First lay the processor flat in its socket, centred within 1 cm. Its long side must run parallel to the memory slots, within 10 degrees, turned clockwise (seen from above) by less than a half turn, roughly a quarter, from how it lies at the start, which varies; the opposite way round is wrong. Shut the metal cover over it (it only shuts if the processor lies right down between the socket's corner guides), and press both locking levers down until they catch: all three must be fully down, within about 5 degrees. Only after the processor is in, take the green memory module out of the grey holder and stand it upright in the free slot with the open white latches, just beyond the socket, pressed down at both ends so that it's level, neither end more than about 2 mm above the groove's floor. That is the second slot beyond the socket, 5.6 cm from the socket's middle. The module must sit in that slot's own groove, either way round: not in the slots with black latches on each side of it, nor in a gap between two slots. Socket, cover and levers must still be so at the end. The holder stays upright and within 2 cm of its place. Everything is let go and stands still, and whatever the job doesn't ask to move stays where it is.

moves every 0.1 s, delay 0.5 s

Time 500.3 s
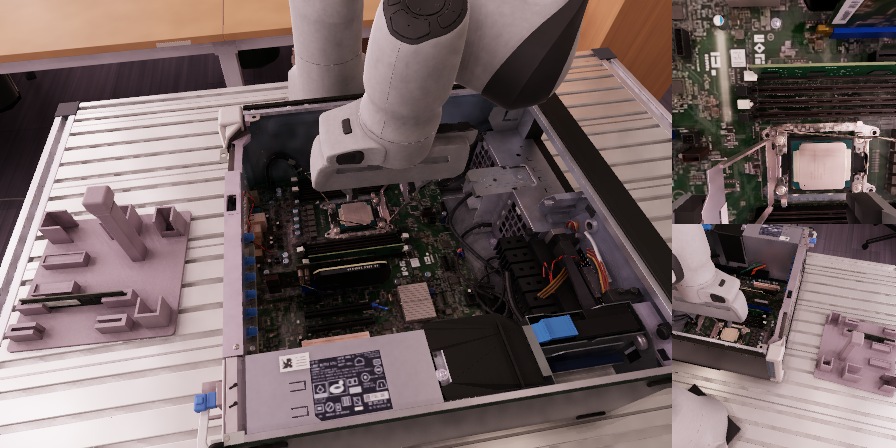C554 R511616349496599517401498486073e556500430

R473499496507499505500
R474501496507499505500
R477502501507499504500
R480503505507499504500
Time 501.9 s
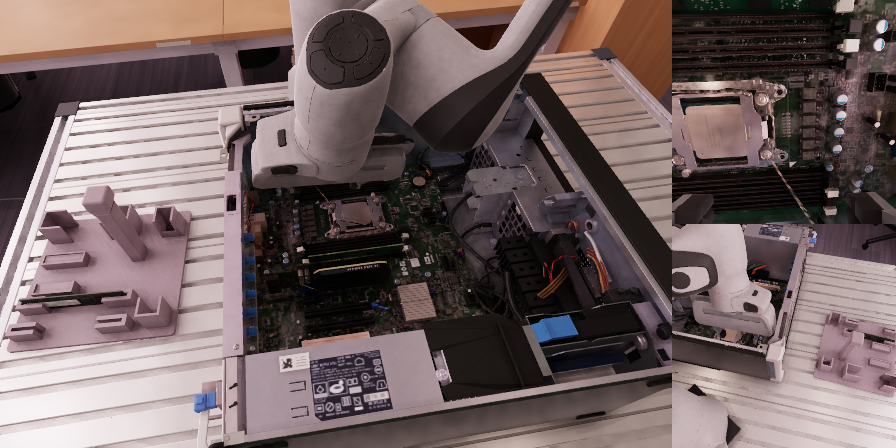C554 R492618354489594533401494486073e563506414

R498499505
R499499504
hold
hold
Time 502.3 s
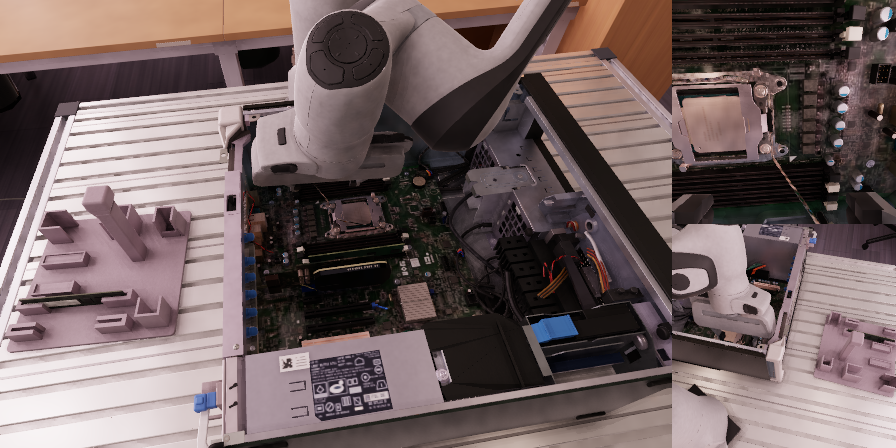C554 R492618355489594533401494486073e563506415

hold
hold
hold
hold
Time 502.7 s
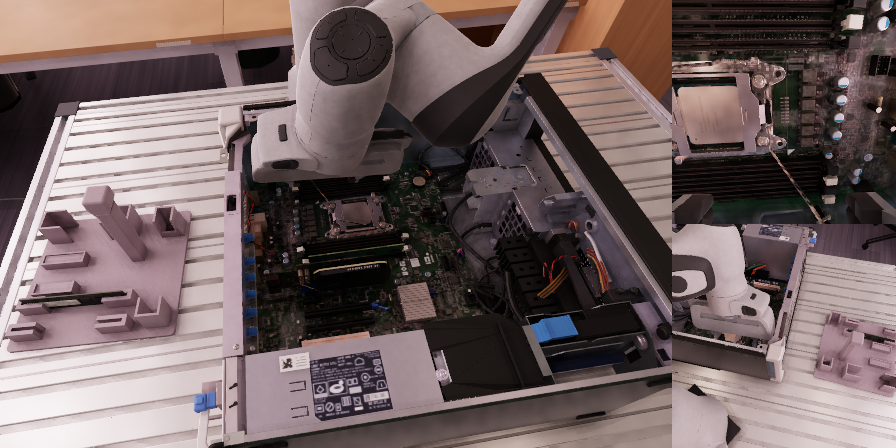C554 R492618357488593533402492484073e563506417

R501499499500501499496
R502498499
R502497500500500498490
R503496501
R503496501501500498490
R503495502
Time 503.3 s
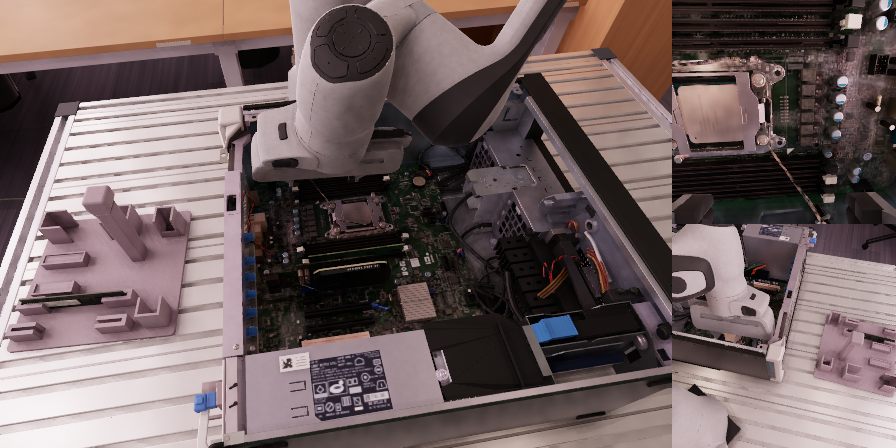C554 R492618357488594533401492485073e563507417

R503495503502499498490e500501505
R502495504502499498500e501502505
R501495504502498498490
R500494504502498499495
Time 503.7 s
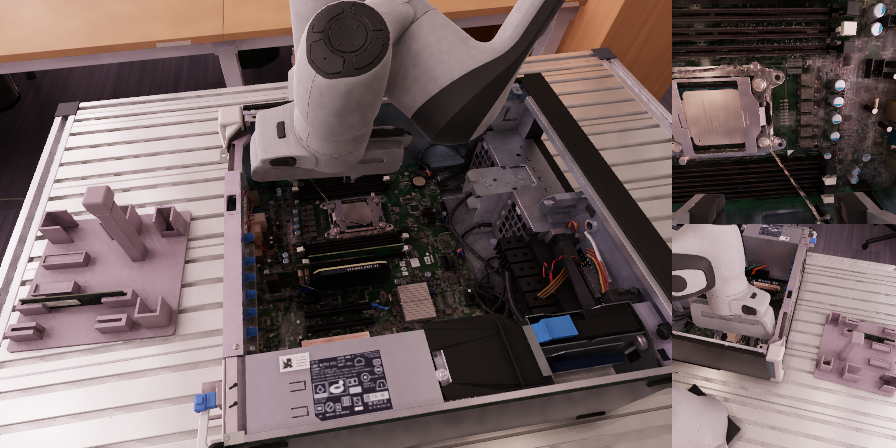C554 R492617356489594532401494486060e563506417

R499494504502497499490
R499494504502497499500
R499494504503497499490
R499494504503497499494
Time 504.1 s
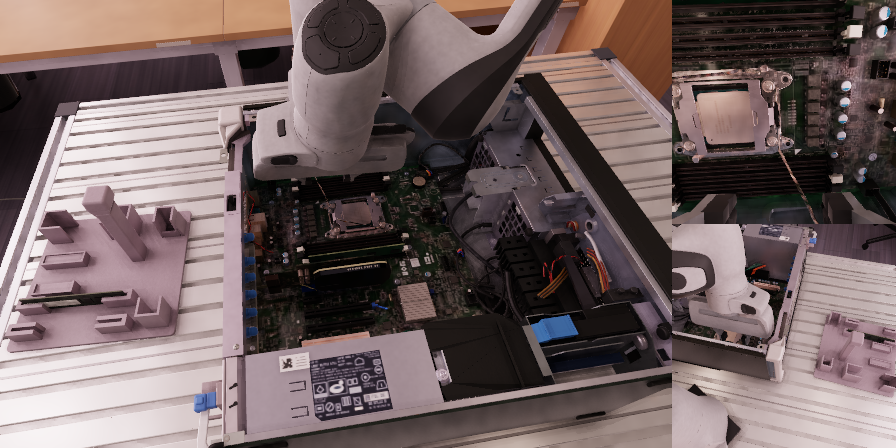C554 R494616356493594532401497488047e563506418

R503494505503496499500e501504508
R506493506503496499500e501504513
R510494506503496499500
R511495506503496499500
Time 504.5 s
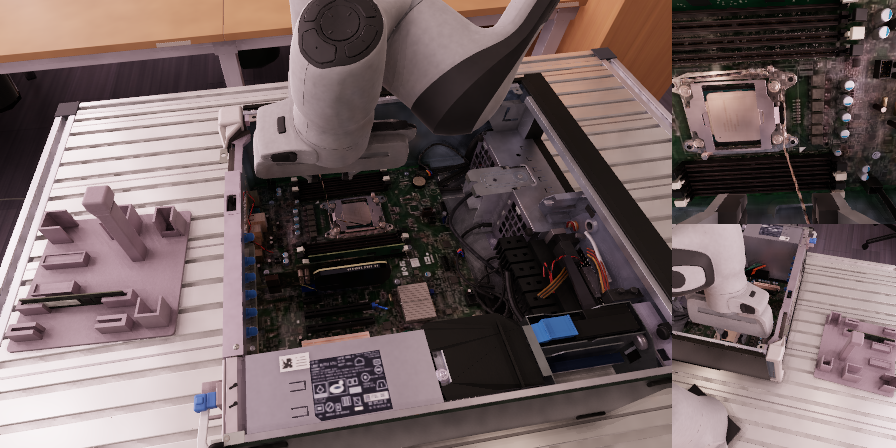C554 R495615356495595532401499488032e563506419

R513498506503497499500
R513499506503498499500
R514502506e498502512
R516503505502500499500e498502511
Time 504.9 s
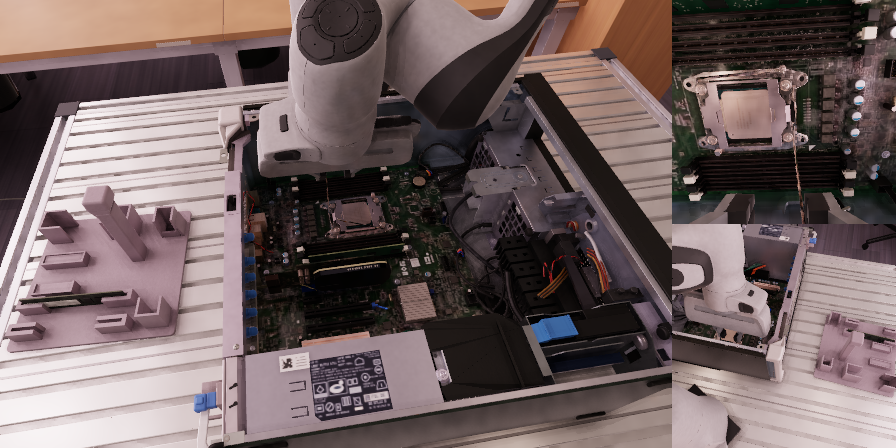C554 R497614356498595533401502487027e562506421

R517506504501500498500
R517508503
R516510503501500498500
R516512504
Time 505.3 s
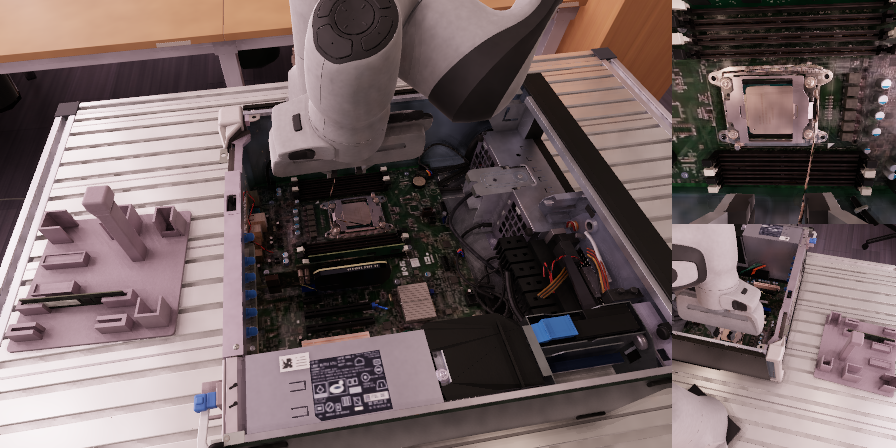C554 R501614358498594534401504485027e562506425

R516514503502500498500
R517515503502500497500
R517517502502500497500
R515518502503500497500e503500487
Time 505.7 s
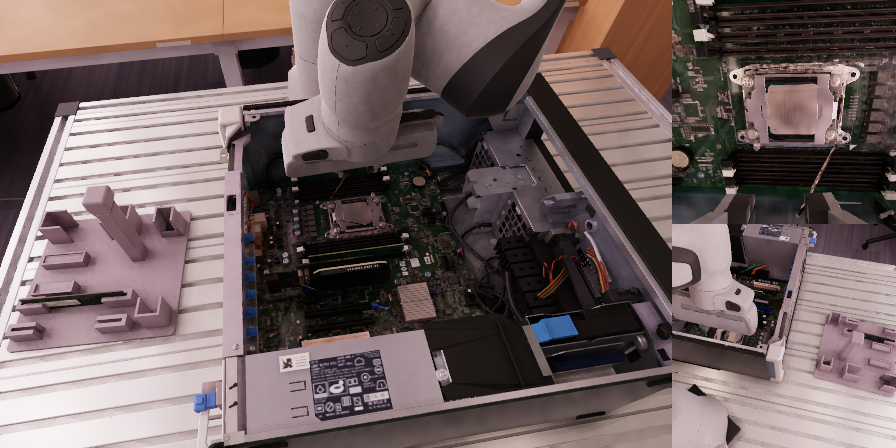C554 R505615358501594534401506485027e561506428

R513518501503500497500e504500484
R511517500503500497500
R509516499502500497500
R508516499502500496500
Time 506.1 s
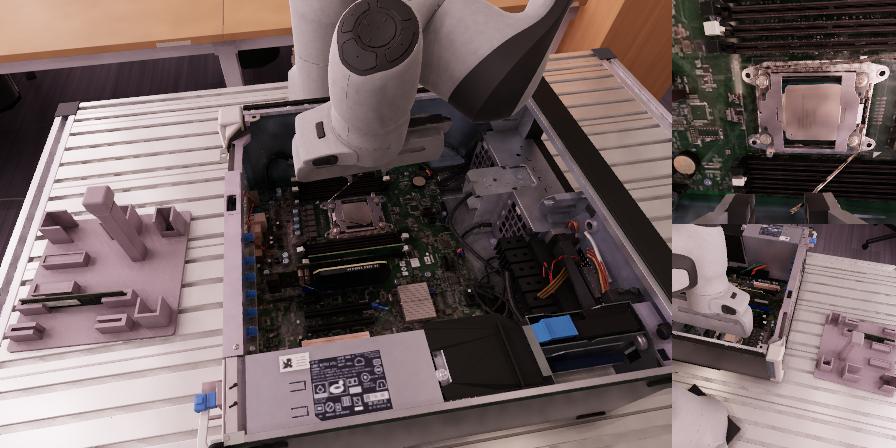C554 R509618359503594534401508485027e562507429

R507516499502499496500
R507515499502498497500
R506513499502498497500
R505511499502498498500
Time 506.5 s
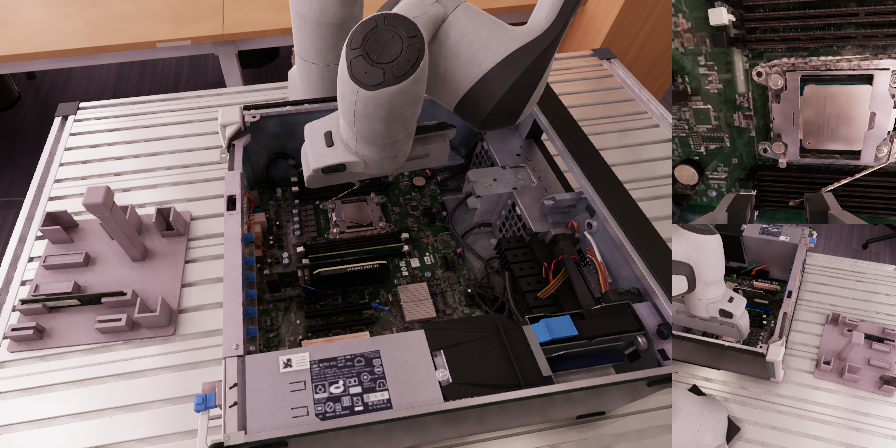C554 R511622360504594534401509486027e563509427

R504508499501498498500
R504506499
R503505498
R503504498
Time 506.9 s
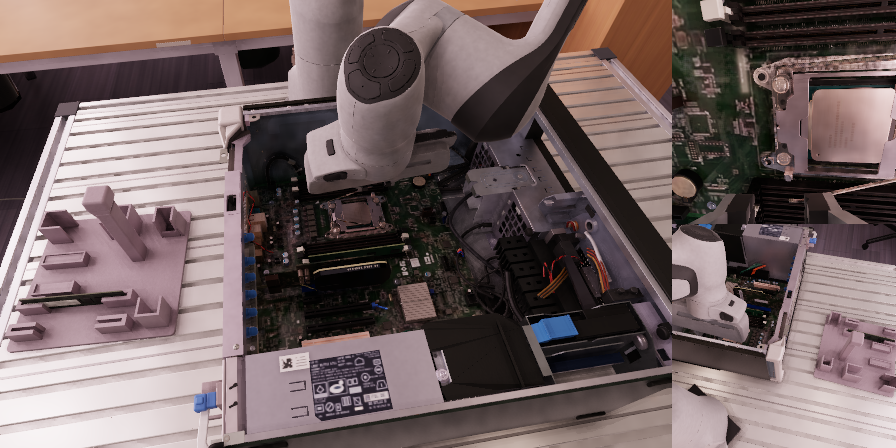C554 R512625360506593535402511487027e564509425

R503504498
R503503498
R503502498
R503501499
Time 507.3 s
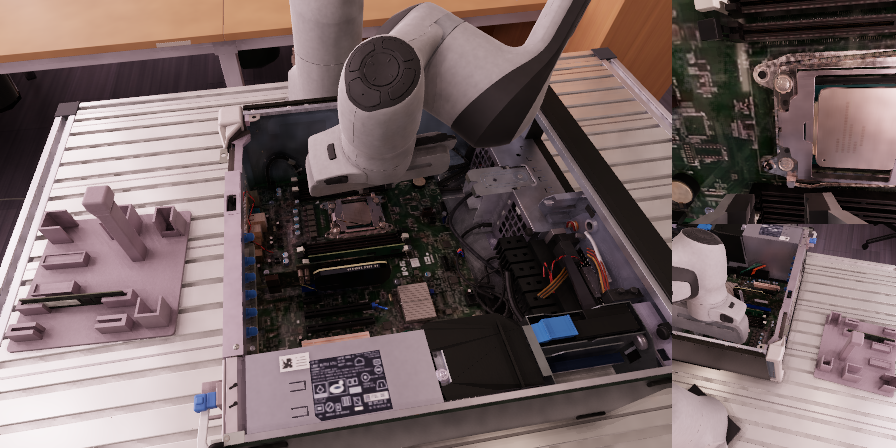C554 R513626360506593536402512487027e564510424

R502500500
hold
hold
hold
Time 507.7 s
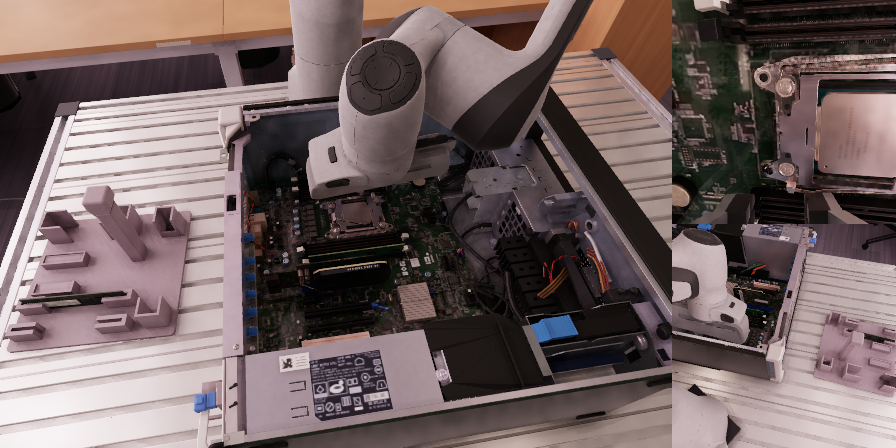C554 R513627360506593536402512485027e564510423

hold
hold
hold
hold
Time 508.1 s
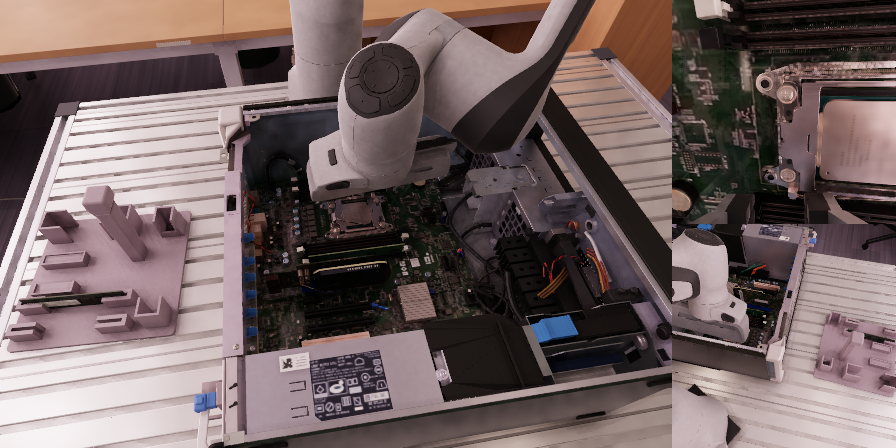C554 R513627360507593536402513485027e564509422

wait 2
R500490501
R500480500
R496469495499500501500
R493461493499500502500
R486464488495501505500
R481469482491501508500
R477477479489501511500
R475482477488501513500
R479489479492501512500
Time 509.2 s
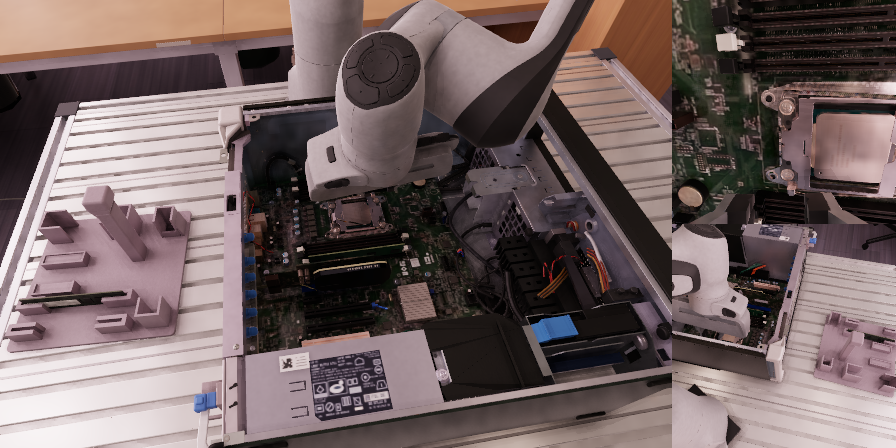C554 R512621355507594533402513484027e563507422

R483496480496501509500e516529499
R489501482498501507500e516528492
R492505482499501505500
R494505485500500504500
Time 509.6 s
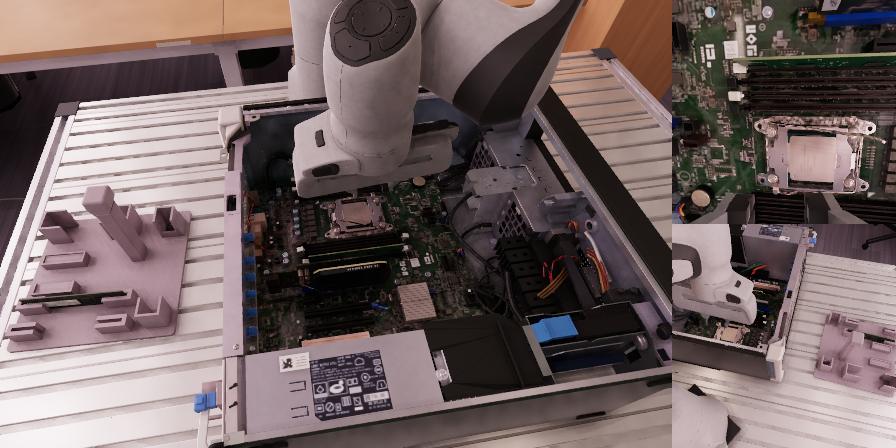C554 R508615347505598521402508485027e562506424

R495504488500500503500
R496502492499499503500
R497501494499499503500
R497500496499499503500
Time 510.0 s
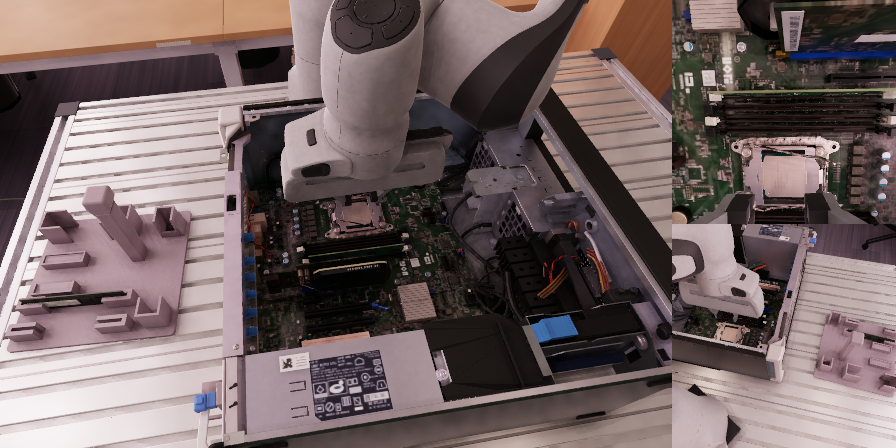C554 R505615343500598518401502485027e564508422

R497499497499499503500
R496499497499499503500
R496498497499499503500
R496498497499499503500
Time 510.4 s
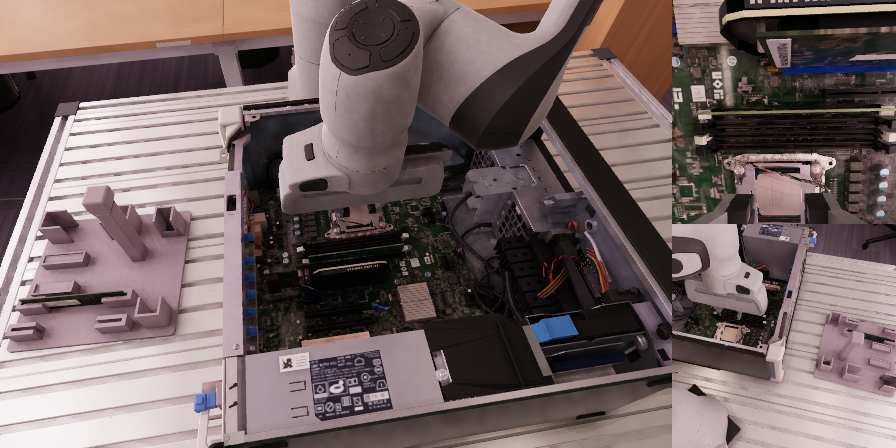C554 R505616340500598518401502486027e565510418

R496498498499499503500
R498499499
hold
R501499502
R502499502
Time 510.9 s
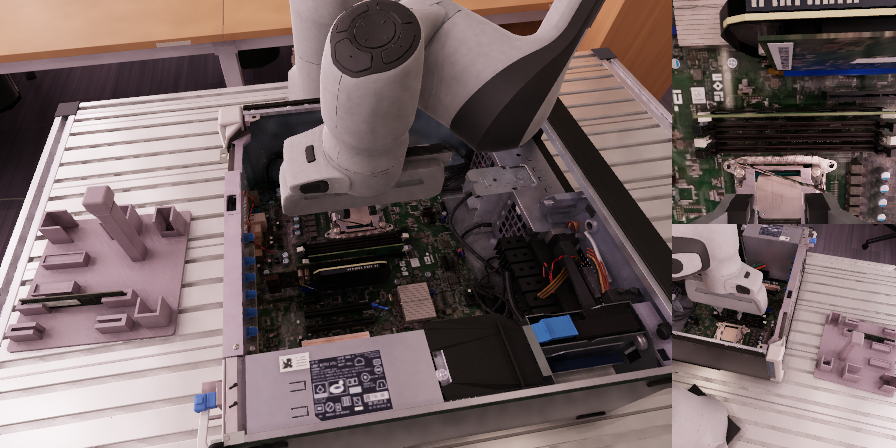C554 R504616340499598518401502485027e566511418

R503499502
R502499502
R501500502
hold
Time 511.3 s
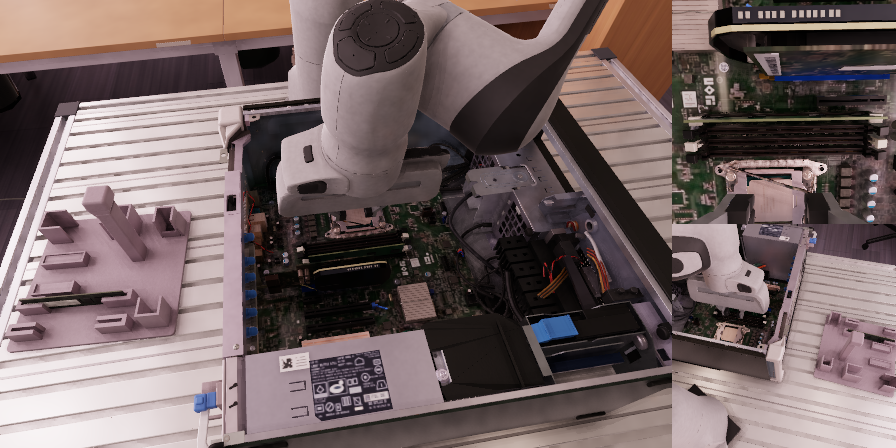C554 R503616339496598517401499485027e567514418

hold
hold
R500502502
R500504502
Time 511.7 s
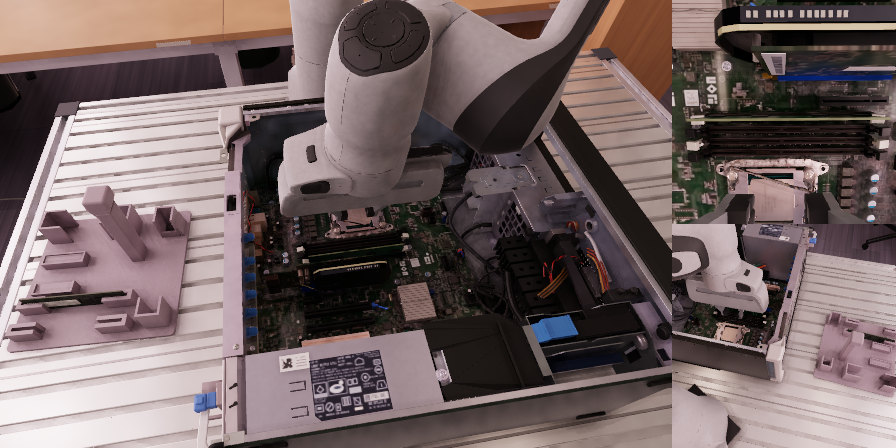C554 R504616339496598517401499484027e567515419

R500506502
R500509502
R499510501
R498510500
R496510499
R496510498
R496511498
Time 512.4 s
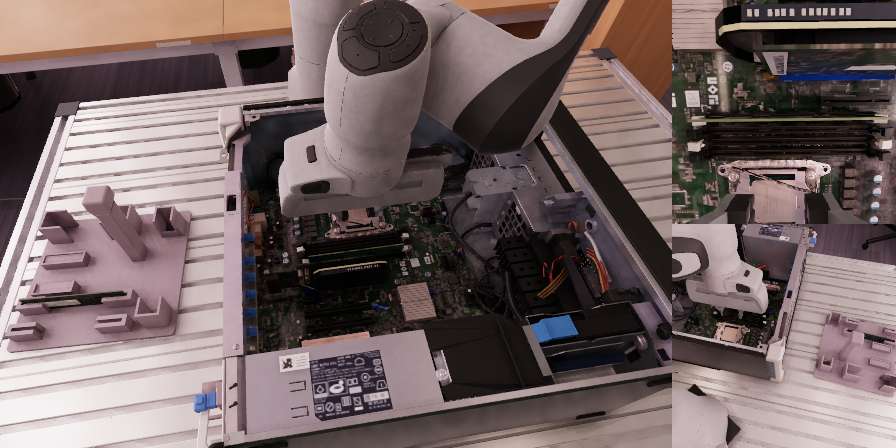C554 R504617339497599517401500485027e567515419

R497512498
R497513498
R498514498
R499514498
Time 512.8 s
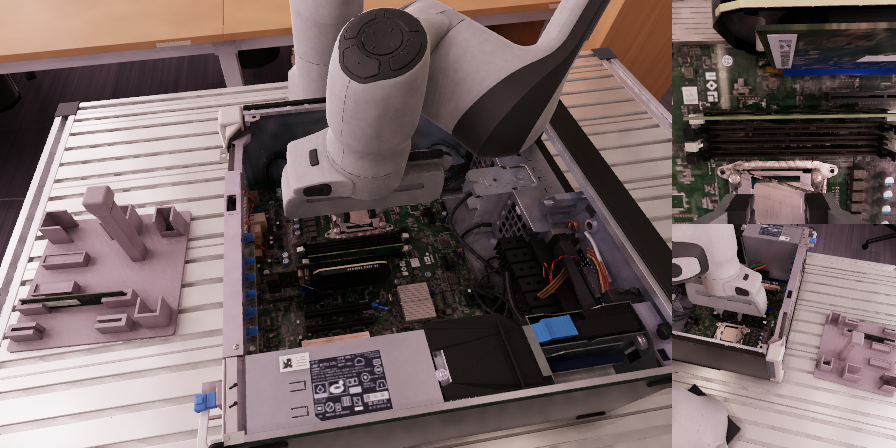C554 R505619340497598517401500485027e568515419

R499514498
R500514498
R500514498
R500513498
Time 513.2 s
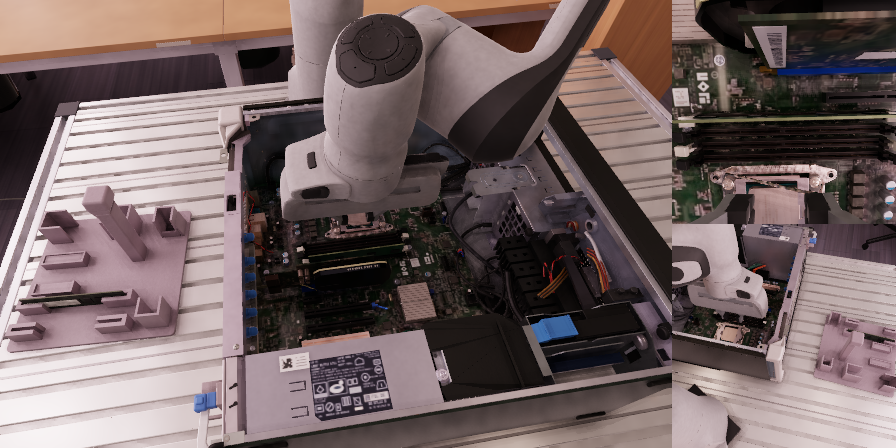C554 R504621340497599516401499486027e568516418

R500513498
R499511497
R499509496
R499507494
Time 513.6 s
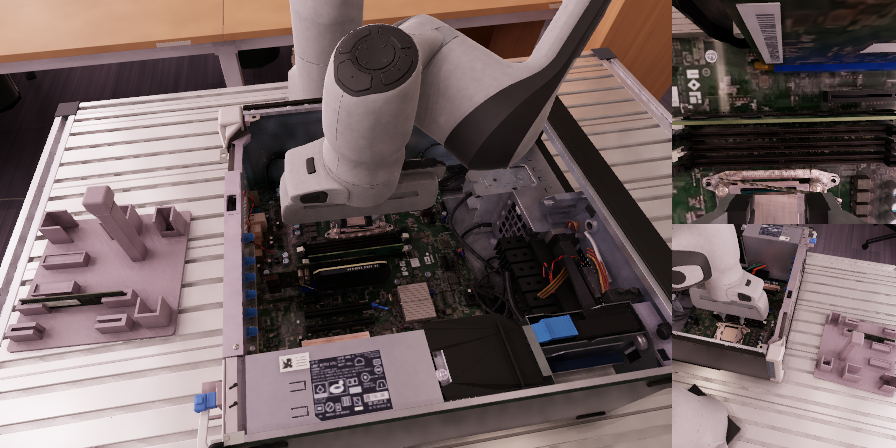C554 R504623340497599517401500486027e568517416

R498506493
R498505493
R499504493
R499502493
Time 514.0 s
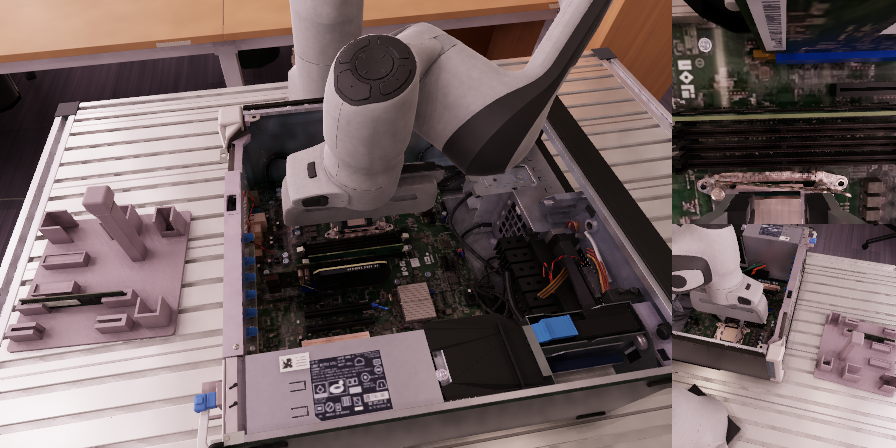C554 R504625342498598518401500486027e569517416

R499501496
hold
R499499502
R500499502
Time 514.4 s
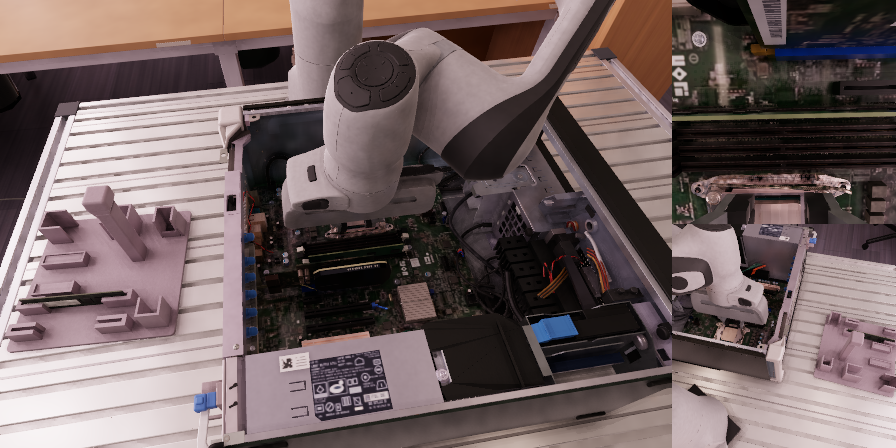C554 R504626341497598518401500485027e569518414

R500499502
R500499503
R500499503
R500499503
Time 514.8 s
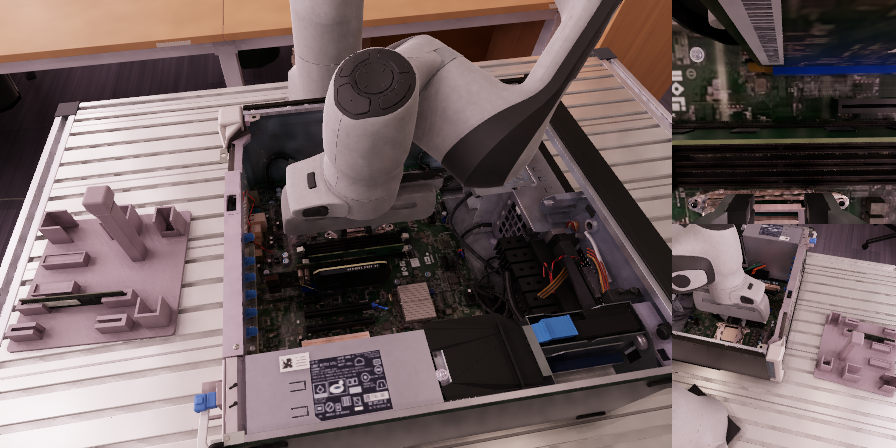C554 R504627339497598517401500485027e569518412

R500499503
R500499503
R500499502
R499499502
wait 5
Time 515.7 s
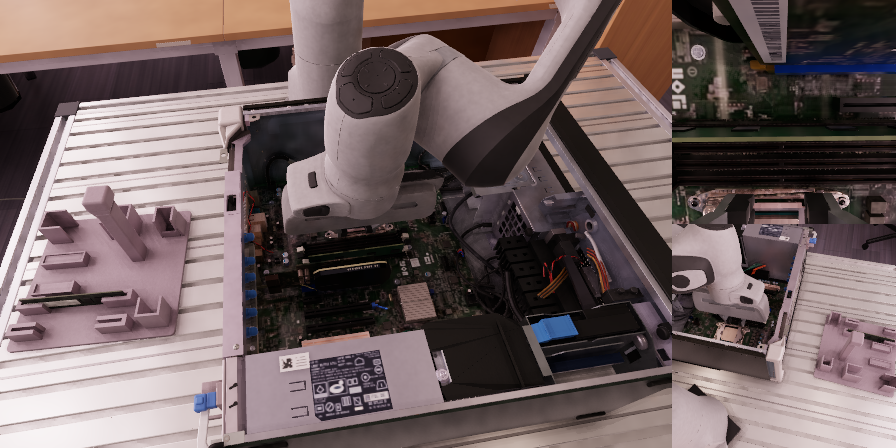C554 R504627340497598517401499484027e569518413

R501487498
R501475497
R500459497500503500500
R500449498501505500500
R497439496498514500500
R493434493495522500500
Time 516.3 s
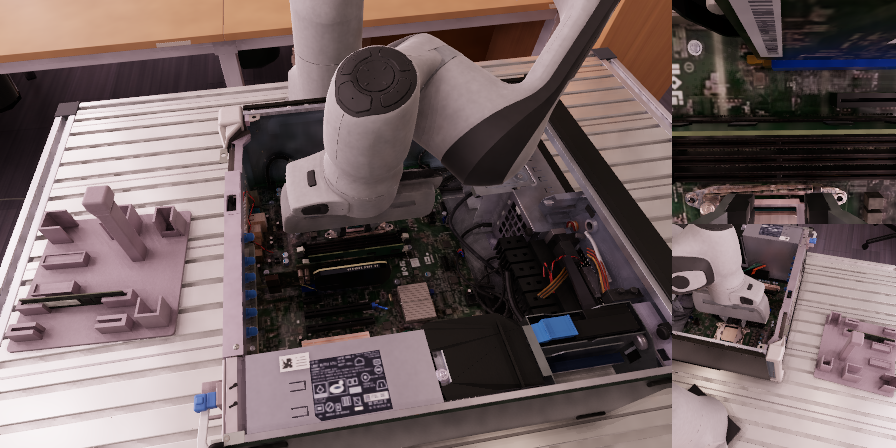C554 R503626340497598517401499484027e569517414

R487433491492528501500
R481434489492531502500
R471442488493532503500
R462450487495533503500
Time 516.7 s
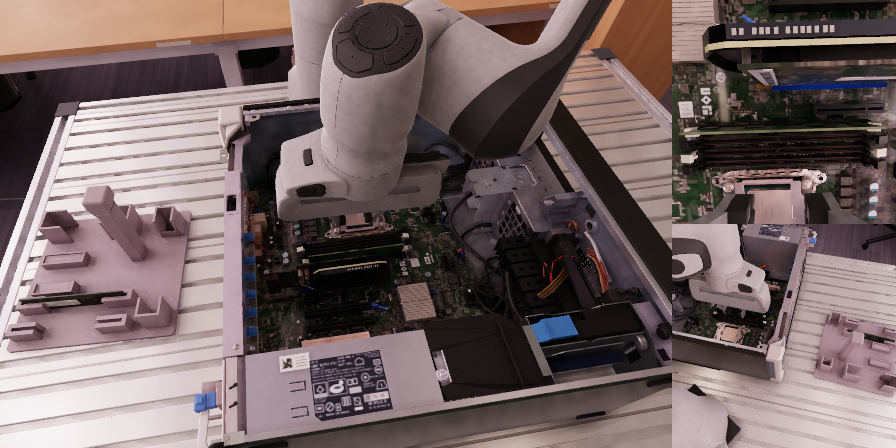C554 R503612337498599514401499490027e567514420

R450463485498534503496
R440472483502535502500
R431481479504536501495e503496411
R425486476505537500500e493490399
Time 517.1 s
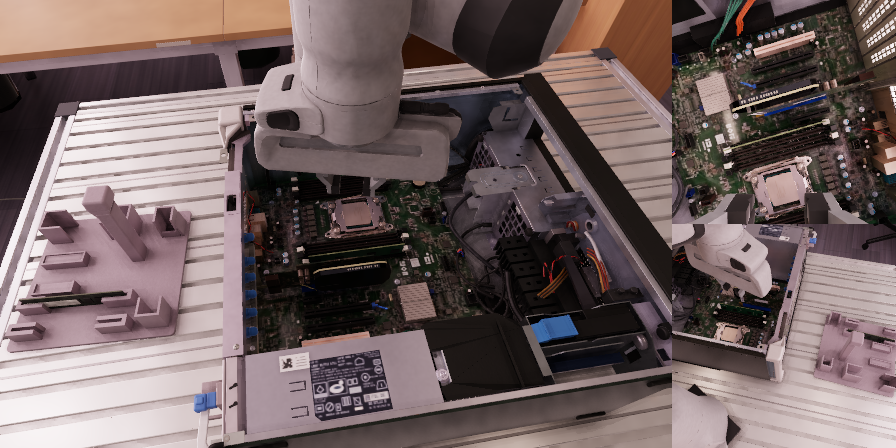C554 R500592332502600502402502520027e565512425

R422491476505535499500
R422496478505534499500
R424502481505529498500
R426506482505526497500
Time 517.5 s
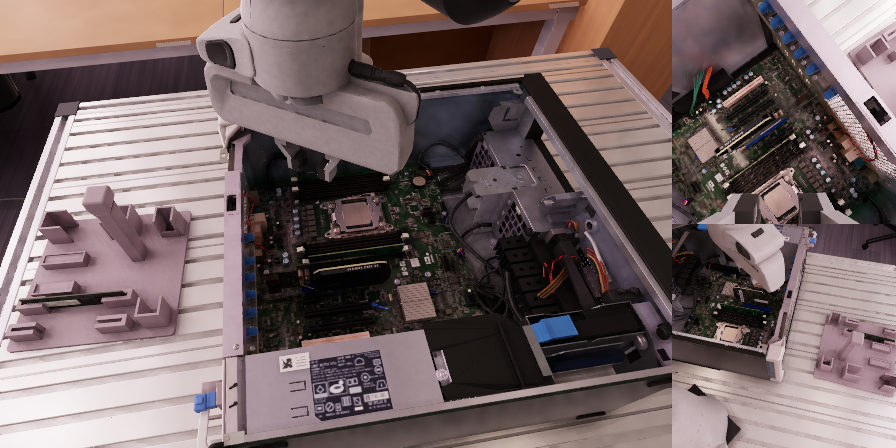C554 R486582327500600496415502552021e566514415

R425509483504523496500
R424511484502522496500
R422511484501522496500
R421511484500522496500
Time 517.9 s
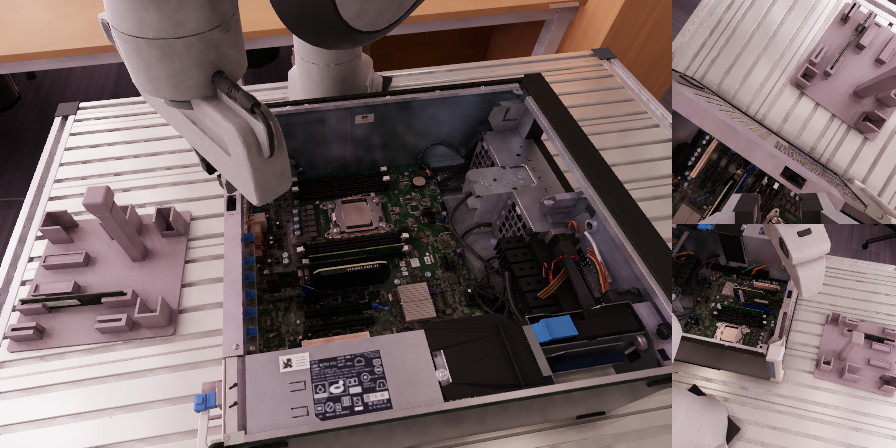C554 R463580322497600497438500579021e564514389

R421511483499521496500
R421511482499521497500
R429516483498521497500
R437521483497520498500
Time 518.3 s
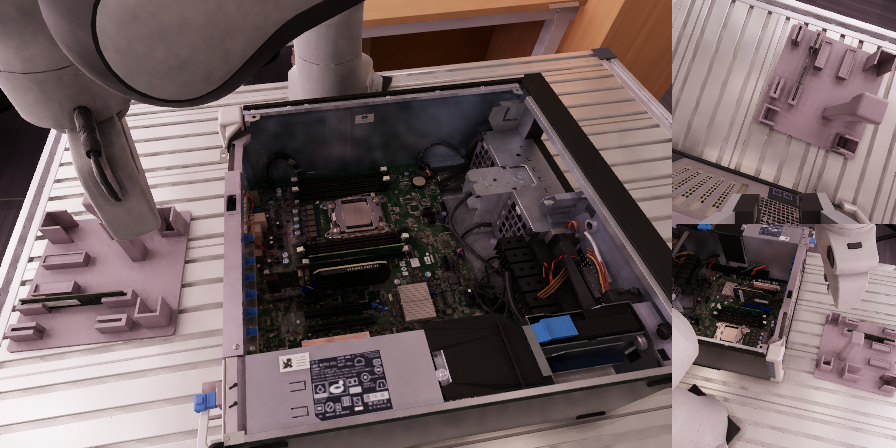C554 R441583319497600501458498591021e551512366

R453531486497514498500
R465539488498508498500
R479546491498504499500
R487551493498503500500
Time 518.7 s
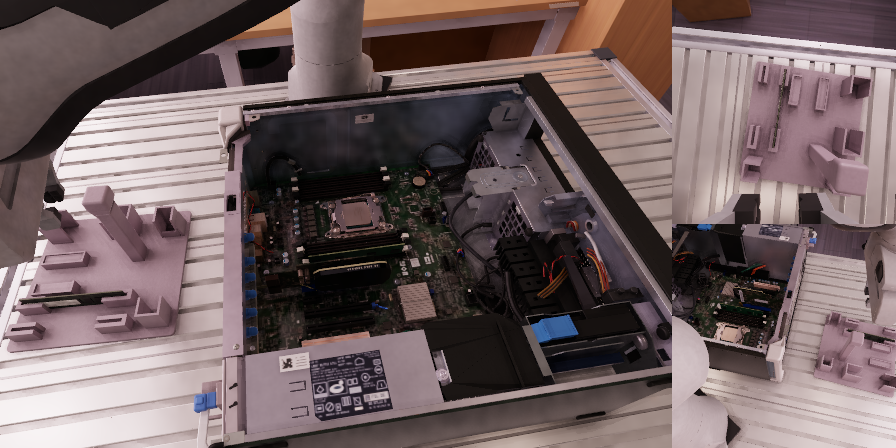C554 R419588316498600503478497598021e534512349

R492547495
R493542498
R492534499
R492529499
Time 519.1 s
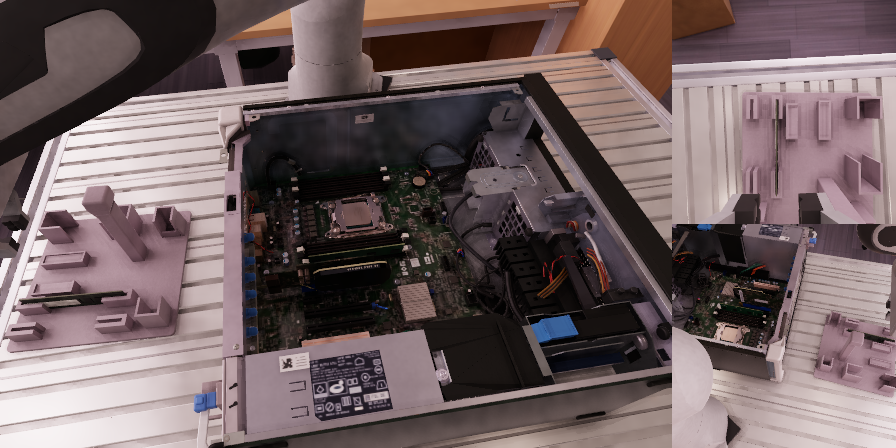C554 R409599314501600502489498599021e522515340

R491523499
R491519498
R490514497
R490510497
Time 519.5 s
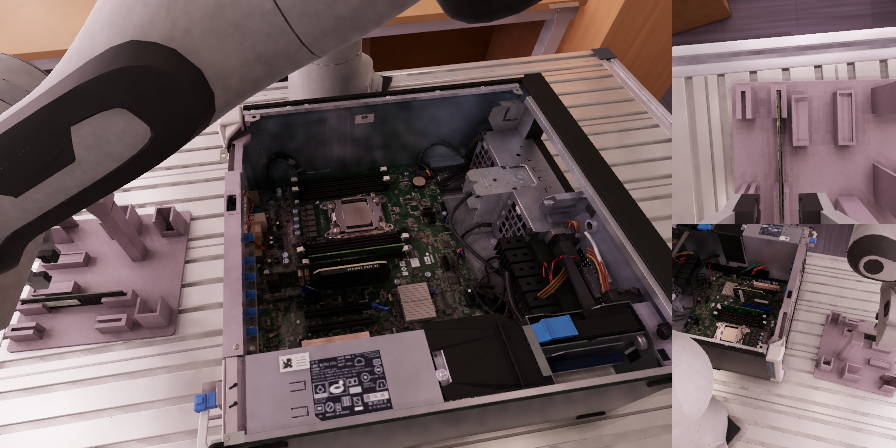C554 R411614313502600501491499600021e519519338

R489506497
R488504496
R488502496
R487502496
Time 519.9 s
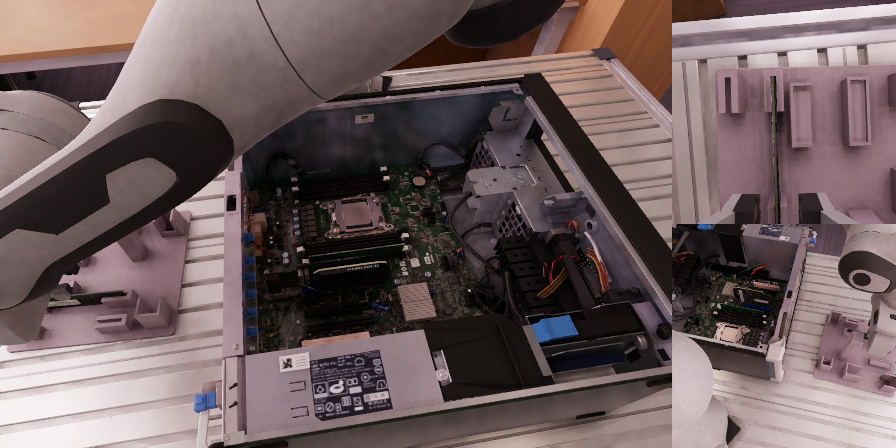C554 R413620314501600502492498600021e520523336

R487501496
R487501496
R488501496
R488501496
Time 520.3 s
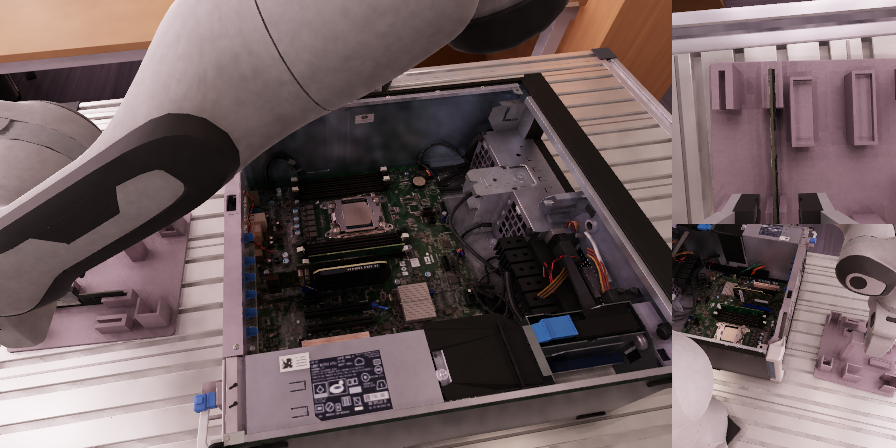C554 R413622314501600502492498600021e520524336

R489501497
R492501498
R496500499
hold
R503500499
R503500499
